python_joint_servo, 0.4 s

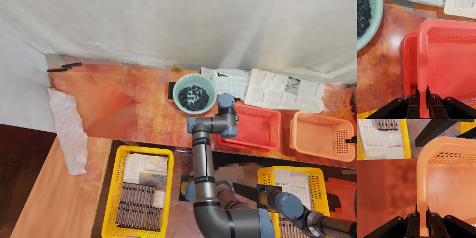R joints -125 -97 -94 -88 105 -212, 373 -585 243, 1 29 -96, 7 95 29, 12. L joints -82 -82 -116 -76 74 12, 421 97 210, -2 -28 -96, -7 -96 28, 13. Camera 120 356 1231, 27 3 -96, 12 -99 0
right.servo_j([-2.173, -1.700, -1.636, -1.535, 1.825, -3.693])
right.gripper.move(0.012)
left.servo_j([-1.440, -1.430, -2.020, -1.324, 1.297, 0.204])
left.gripper.move(0.013)

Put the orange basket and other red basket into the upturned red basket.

right.gripper.move(0.000)
left.servo_j([-1.432, -1.462, -2.082, -1.238, 1.292, 0.212])
left.gripper.move(0.000)
